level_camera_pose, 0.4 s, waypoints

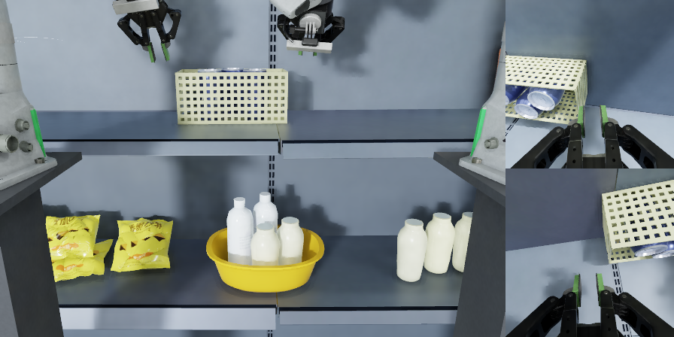R 120 20 956, 4 65 76, -99 -5 10, 25. L -207 32 966, 12 95 29, -99 14 -6, 25. Camera 565, 0 29 96, 100 0 0
R530505489504565576401495510025 L448508492512595529401514494025

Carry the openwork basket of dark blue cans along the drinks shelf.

R519507491497550586400497498025 L457506496501591542400502498024
